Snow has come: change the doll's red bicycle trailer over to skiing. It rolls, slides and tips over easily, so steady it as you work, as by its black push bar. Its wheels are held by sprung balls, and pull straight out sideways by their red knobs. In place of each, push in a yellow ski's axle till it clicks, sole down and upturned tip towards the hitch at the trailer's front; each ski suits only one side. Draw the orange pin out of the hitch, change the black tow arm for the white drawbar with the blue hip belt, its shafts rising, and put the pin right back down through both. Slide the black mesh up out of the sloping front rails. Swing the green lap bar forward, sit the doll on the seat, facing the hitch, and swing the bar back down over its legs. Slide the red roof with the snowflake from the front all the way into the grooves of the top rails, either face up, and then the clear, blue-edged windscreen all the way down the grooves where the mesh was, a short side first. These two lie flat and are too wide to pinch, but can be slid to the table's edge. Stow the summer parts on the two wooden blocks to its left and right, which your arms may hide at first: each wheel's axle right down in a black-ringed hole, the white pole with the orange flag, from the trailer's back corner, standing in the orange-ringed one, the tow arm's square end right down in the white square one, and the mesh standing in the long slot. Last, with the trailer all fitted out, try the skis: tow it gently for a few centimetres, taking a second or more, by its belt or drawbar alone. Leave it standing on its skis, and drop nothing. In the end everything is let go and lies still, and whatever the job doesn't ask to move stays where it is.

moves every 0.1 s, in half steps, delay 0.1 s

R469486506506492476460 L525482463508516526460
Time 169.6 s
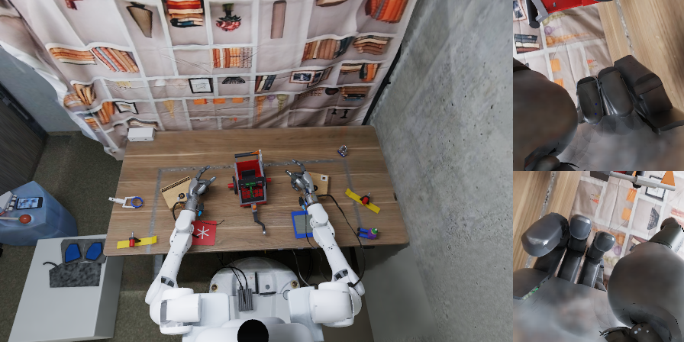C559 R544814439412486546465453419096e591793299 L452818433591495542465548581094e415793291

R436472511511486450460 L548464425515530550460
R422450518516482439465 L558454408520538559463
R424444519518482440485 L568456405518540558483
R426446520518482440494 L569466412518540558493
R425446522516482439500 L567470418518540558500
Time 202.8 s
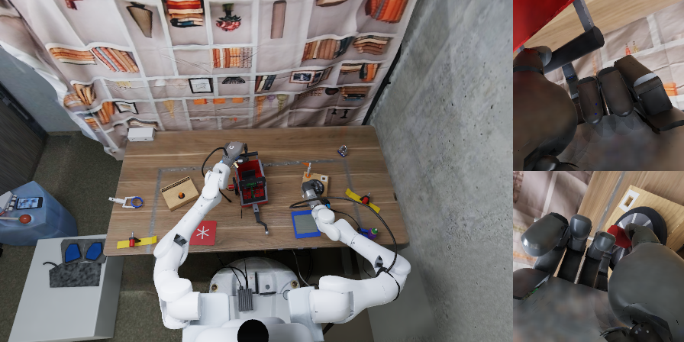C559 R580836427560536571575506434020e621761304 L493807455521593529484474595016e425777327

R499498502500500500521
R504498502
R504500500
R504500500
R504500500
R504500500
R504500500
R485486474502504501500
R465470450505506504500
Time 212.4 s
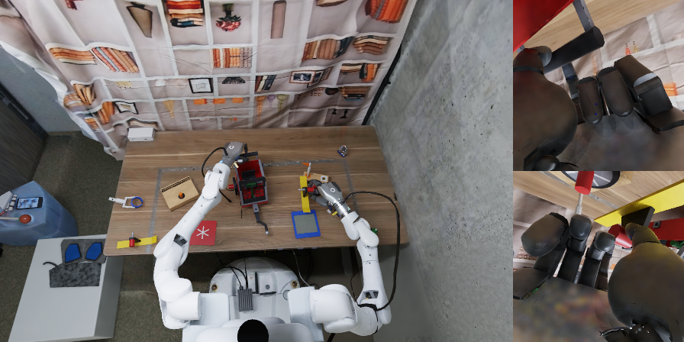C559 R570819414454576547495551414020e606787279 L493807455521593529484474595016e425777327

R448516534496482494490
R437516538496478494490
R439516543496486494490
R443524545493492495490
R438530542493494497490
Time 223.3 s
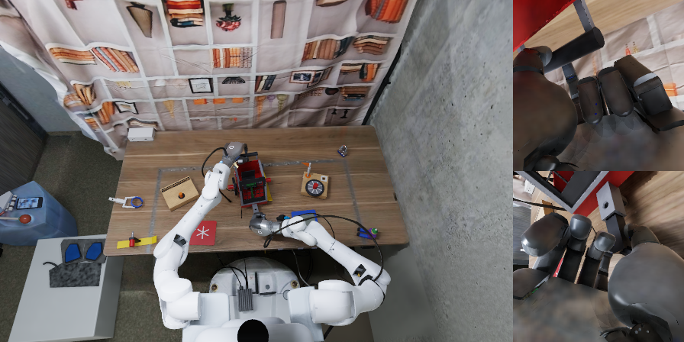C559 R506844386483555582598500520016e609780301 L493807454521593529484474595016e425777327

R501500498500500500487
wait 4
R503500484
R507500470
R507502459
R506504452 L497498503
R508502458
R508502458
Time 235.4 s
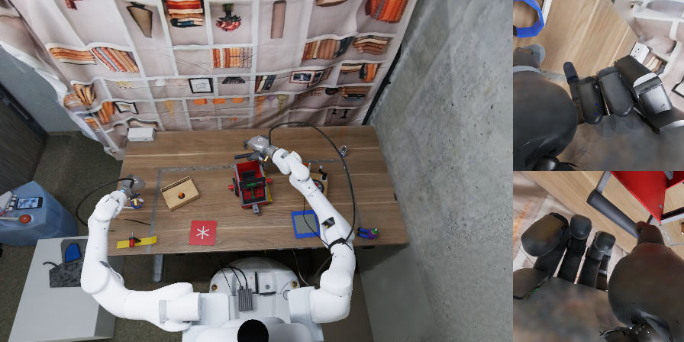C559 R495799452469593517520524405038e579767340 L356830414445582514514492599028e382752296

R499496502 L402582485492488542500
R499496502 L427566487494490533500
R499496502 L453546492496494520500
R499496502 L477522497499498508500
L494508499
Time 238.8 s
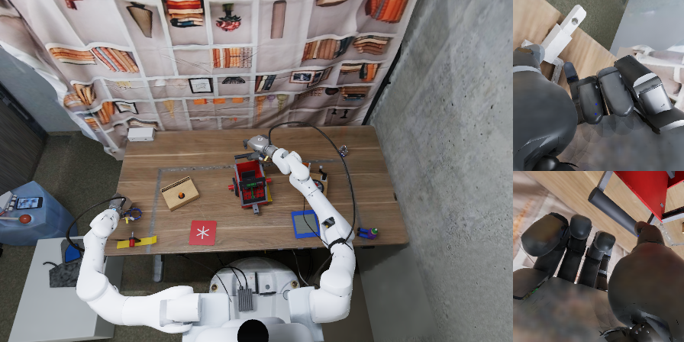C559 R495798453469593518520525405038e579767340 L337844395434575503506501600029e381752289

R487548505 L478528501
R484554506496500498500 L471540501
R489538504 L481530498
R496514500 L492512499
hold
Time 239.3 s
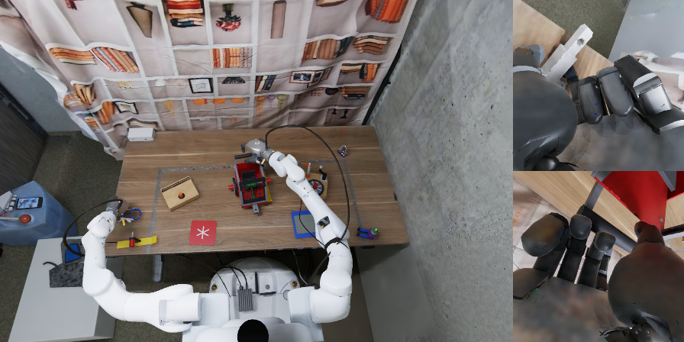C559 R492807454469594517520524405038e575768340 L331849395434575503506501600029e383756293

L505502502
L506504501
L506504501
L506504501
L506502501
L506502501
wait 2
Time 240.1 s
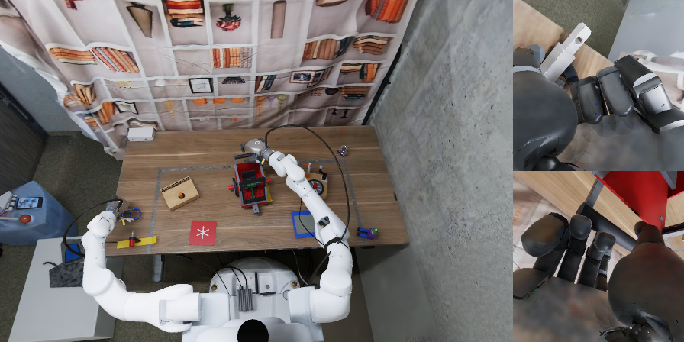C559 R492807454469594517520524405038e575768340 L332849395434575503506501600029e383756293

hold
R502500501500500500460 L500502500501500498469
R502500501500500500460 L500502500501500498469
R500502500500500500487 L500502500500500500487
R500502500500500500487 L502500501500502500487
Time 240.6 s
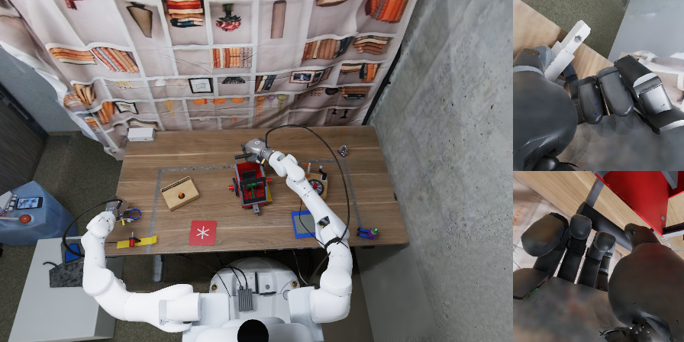C559 R492807454469594517520524405017e575768340 L332849395434575503506501600016e383756293

R500502500500500500487 L502500501500502500487
hold
hold
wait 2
L509460500496502498490
L516418498495504496490
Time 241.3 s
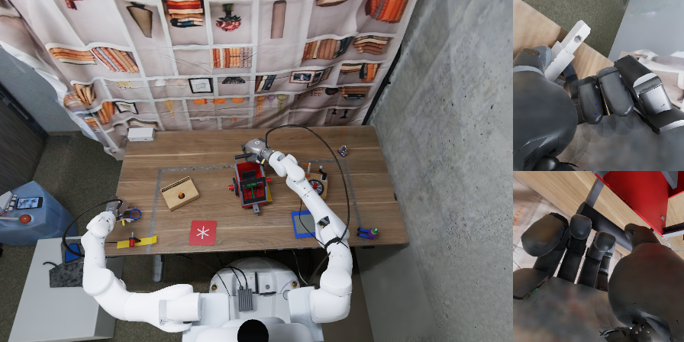C559 R492807454469594517520524405017e575768340 L333849395435576503507502600016e383755294

L562428499482520486490
L607466495469532476490
L640496494466536468490
L637496497471536467490
L634496493484536471490
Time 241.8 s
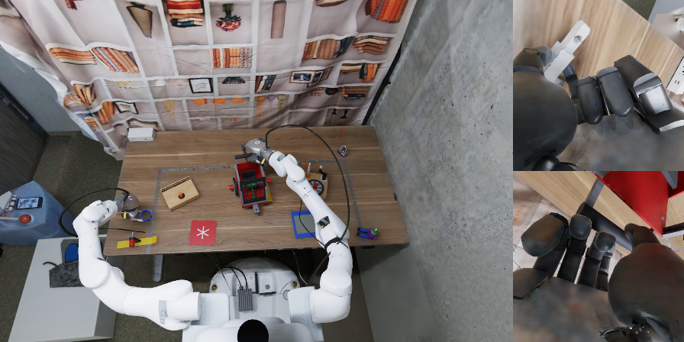C559 R492807454469594517520524405017e575768340 L354840391449586498531520593016e382749299

L635496492497534472490
L633500480510534478490
L633504471520534480490
L634506463523534482490
L638508460521534483490
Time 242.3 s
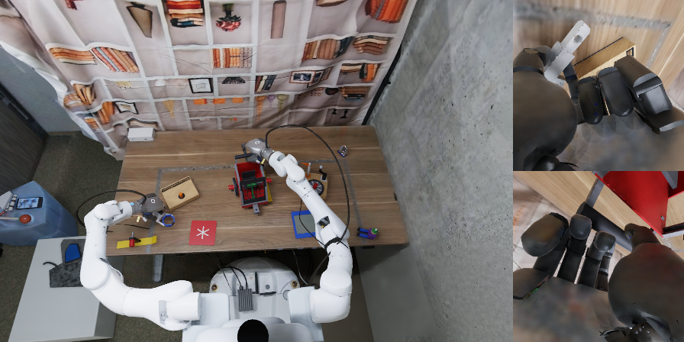C559 R492807454469594517520524405017e575768340 L388839388470594516559505580016e382749297

L638508454511532490490
L635508450502528495490
L635506446495524498490e501514478
L632506443490522502490e506528487
L634502443489522504490
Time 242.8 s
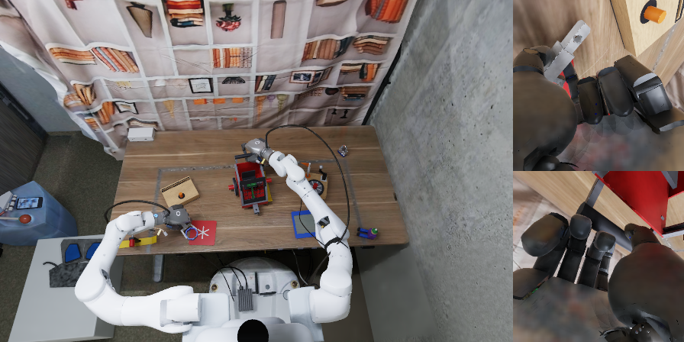C559 R492807454469594517520524405017e575768340 L420842377481595524576499564016e380749288

L635500446487522505490
L634502443487522505490
L636504444487522505490
L637504453488522503490e538568538
L641502464490524502490e550574550
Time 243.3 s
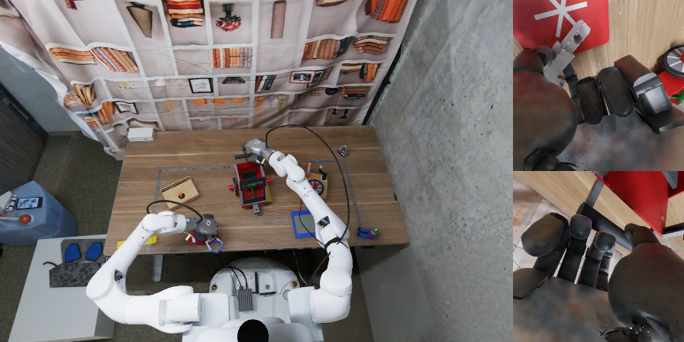C559 R492807454469594517520524405017e575768340 L451843363479596516586511550016e385759292

L642498495496524498490
L642496521500524496490
L636496543503522493490
L629498555504520491490
L625496557504520491490
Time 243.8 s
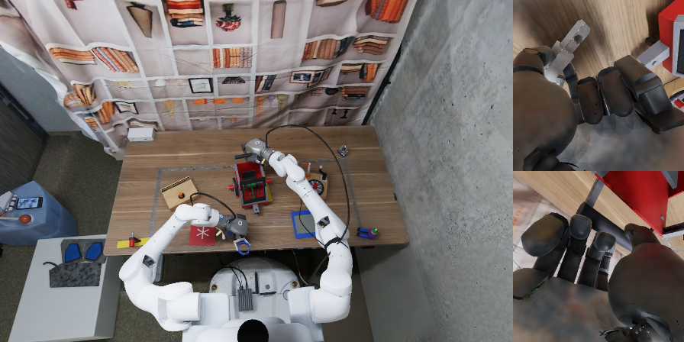C559 R492807454469594517520524405017e575768340 L485844365484597518594509532016e401774308

L625496559506520492490
L596496545503516493490
L566496529502510495490
L526500516e519484526
L511498505e502488514
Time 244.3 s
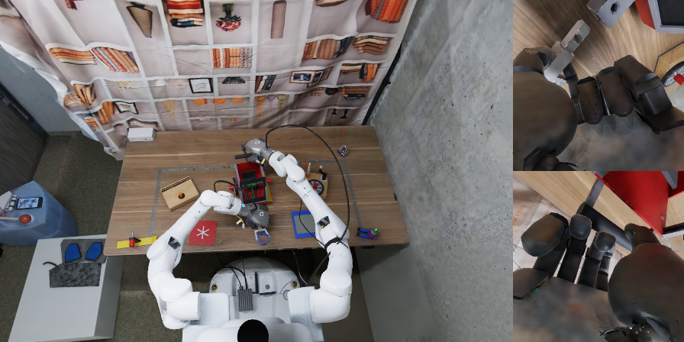C559 R492807454469594517520524405017e575768340 L508843376493597524598502519016e419776324

hold
hold
hold
hold
L497500512
L495502522502500501490
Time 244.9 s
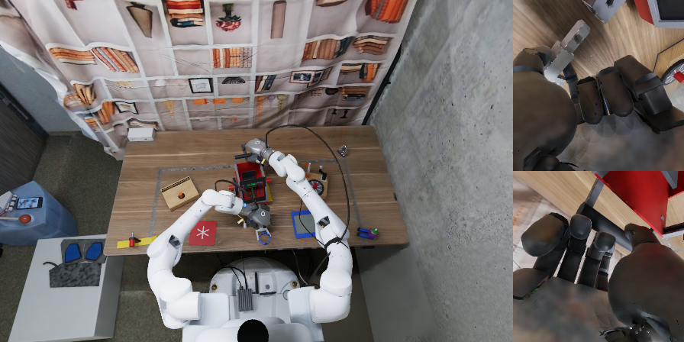C559 R492807454469594517520524405017e575768340 L509843377493597524598502519016e420775326

L495500526
L498498523
L501498513
L500498504e496488509
Le496490505
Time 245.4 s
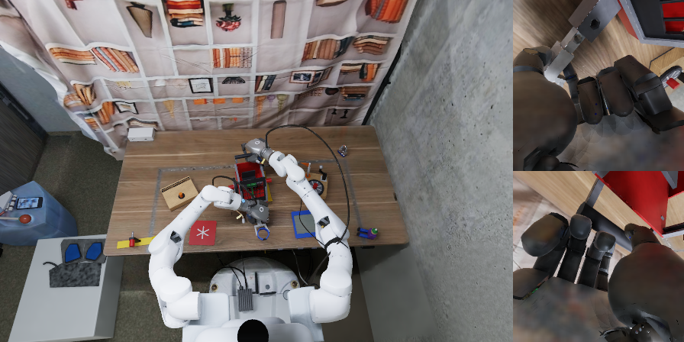C559 R492807454469594517520524405017e575768340 L508843382493597525598503519016e421773329

hold
hold
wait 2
L499500513
L495502526499500502490
L494502534
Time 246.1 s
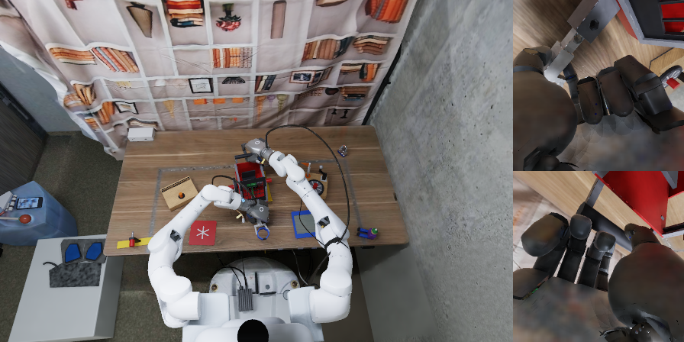C559 R492807454469594517520524405017e575768340 L507843384492597524598503519016e421771331

L494500534498502504490
L496500520e509474524
L499500508e501484512
hold
hold
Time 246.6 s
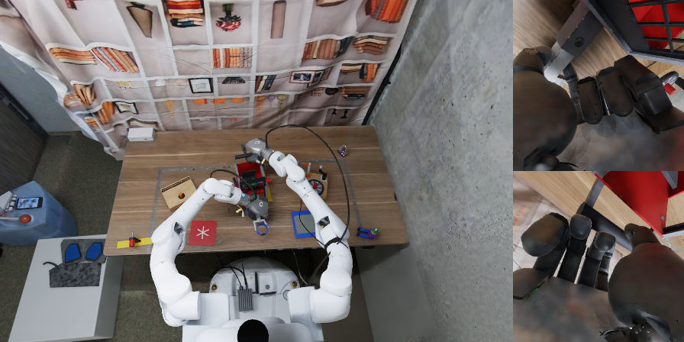C559 R492807454469594518520524405017e575768340 L506843388491597523598504518016e424767335

hold
L499502502500498500520
L499502502500498500520
L499500502500500500516
hold
hold
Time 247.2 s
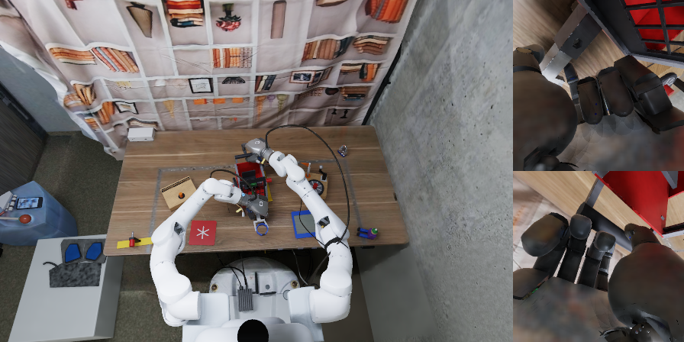C559 R492807454469594518520524405017e575768340 L506843389491597524598504518029e423767335

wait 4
L494468493
L486436487
L443432505503478499500
L404446525503456499500
L373468536502442501500e388494418
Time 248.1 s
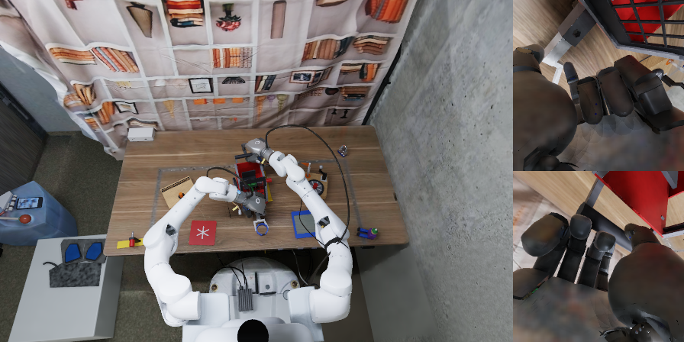C559 R492807454469594518520524405017e575768340 L500832388490597522596503528029e415765331

L375472537501440498500e400490414
L372478538501438498500
L372482538502436496500
L370488537502436496500
L370492537501436498500
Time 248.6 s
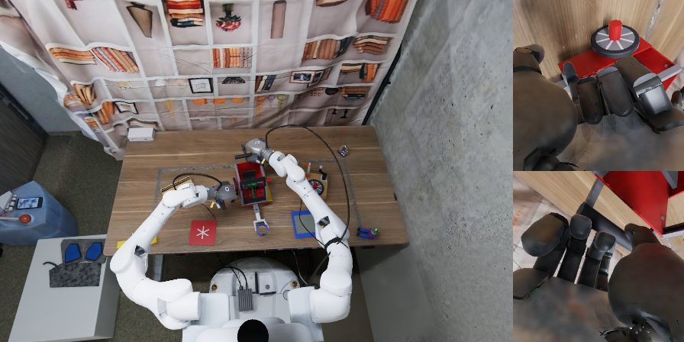C559 R492807454469594518520524405017e575768340 L468826399483597514567501574029e394763311

L370502537501436498500
L370508537500436496500
L370516537500436496500
L369518539499436497500
L374520538499436497500
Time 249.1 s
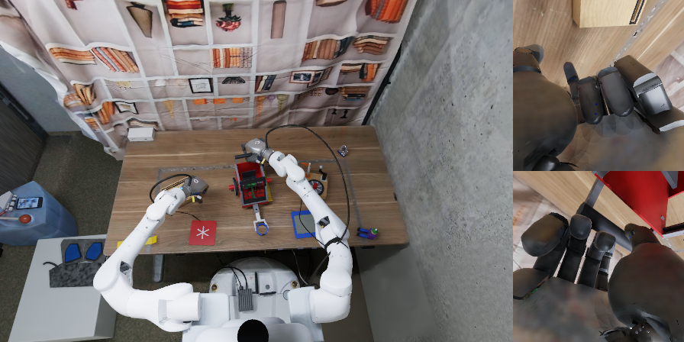C559 R492807454469594518520524405017e575768340 L436828409480598504517500599029e386760297

L372522538500436496500
L402518529500450496500
L433514518499466497500
L472506509499484497500
L490502502
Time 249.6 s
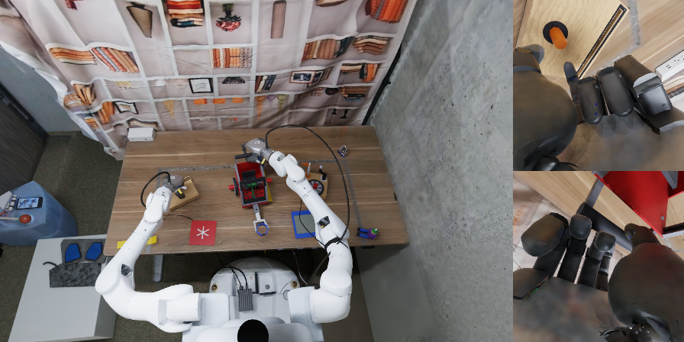C559 R492807454469594518520524405017e575768340 L412832416483598496476500597029e387763295

hold
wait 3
L498514499497500501500
L496528500496500500500
L496546500493500501500
L494554499492500503500
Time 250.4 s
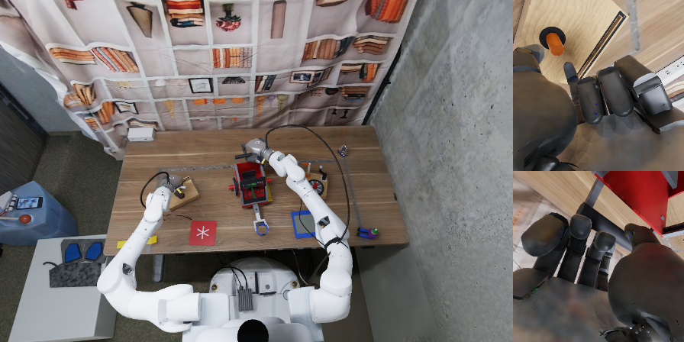C559 R492807454469594518520524405017e575768340 L411835417483598494474502597029e388764296

L496536498
L498516499
hold
hold
hold
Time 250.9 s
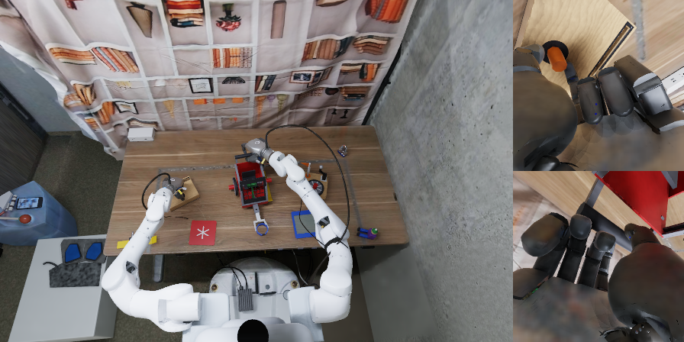C559 R492807454469594518520524405017e575768340 L410841417482598491474504596029e389766298

hold
L501500498500500500468
L500500500500500500468
L500498500500500500489
L500500500500500500489
L500500500500500500489
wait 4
L500478500
L500458500
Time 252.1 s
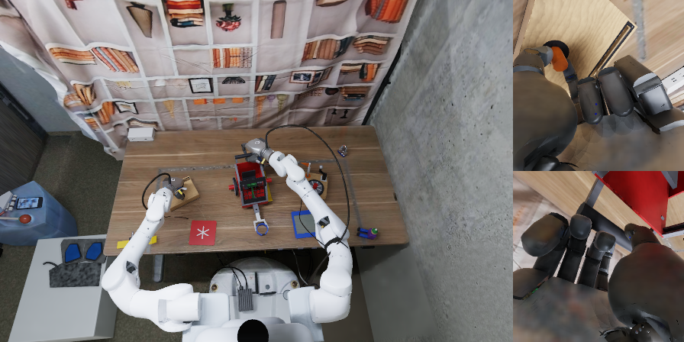C559 R492807454469594518520524405017e575768340 L410840417482598491474505596014e389766298

L499442502
L497440503
L541440472502510501490
L584438443502520501490
L616442426501530498490
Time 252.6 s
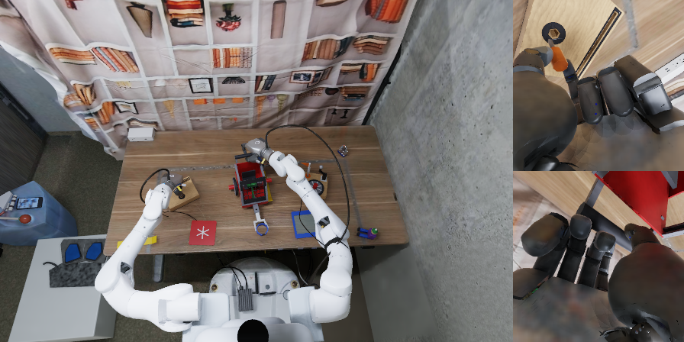C559 R492807454469594518520524405017e575768340 L415827414482598492478504597014e386761296

L618446425501530498490
L619454432502530501490
L627464436502532501490
L634478443502532501490e515530506
L640488450501534498490e524546519
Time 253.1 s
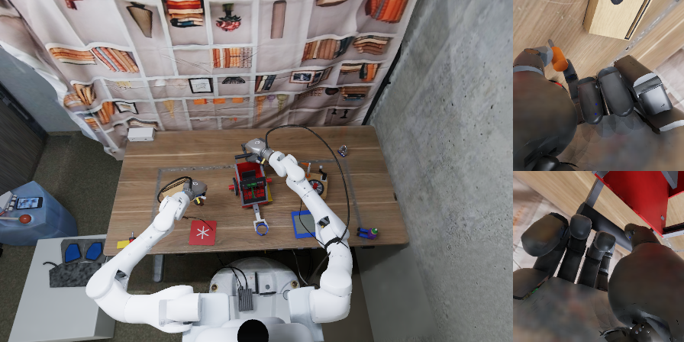C559 R492807454469594518520524405017e575768340 L444816397480598498504503600014e384758292

L650500463500536496490
L644508480501536498490
L647522495501536498490
L643532504498536499490
L636546514498534499490
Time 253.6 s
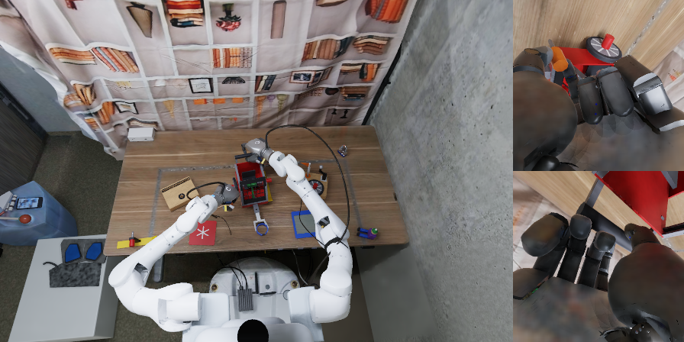C559 R492807454469594518520524405017e575768340 L480818392482598505534501594014e395770303

L632552523500534500490
L597546519500524500490
L564534513497516501490
L525518509499506502490
L508506506
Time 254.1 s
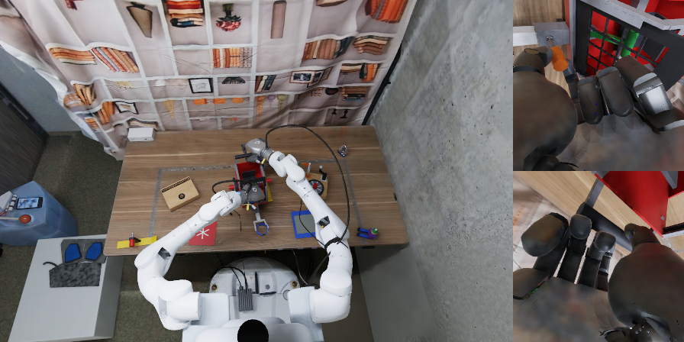C559 R492807454469594518520524405017e575768340 L505827396484598509553501585014e410777317

hold
hold
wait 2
L500508500502500501490
L500516500503498503490
L500524496
